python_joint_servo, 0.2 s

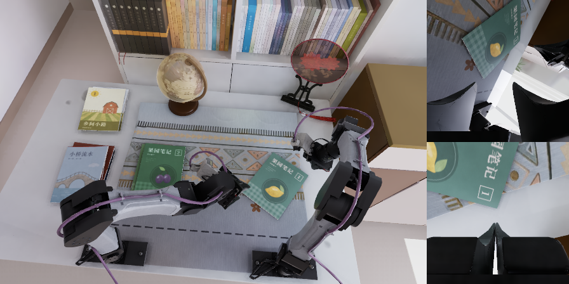R joints -23 109 84 -65 -20 -94, 335 -393 85, 12 32 -94, 95 -32 2, 0. L joints -64 93 55 -3 -16 -100, 206 -123 124, 55 -53 -65, 42 -49 76, 55. Camera -100 -35 966, 50 2 -87, 7 -100 2
right.servo_j([-0.397, 1.900, 1.462, -1.143, -0.341, -1.649])
right.gripper.move(0.000)
left.servo_j([-1.124, 1.631, 0.952, -0.054, -0.271, -1.745])
left.gripper.move(0.055)

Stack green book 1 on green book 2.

right.servo_j([-0.402, 1.903, 1.439, -1.148, -0.340, -1.662])
left.servo_j([-1.165, 1.673, 0.988, -0.040, -0.314, -1.801])
left.gripper.move(0.056)
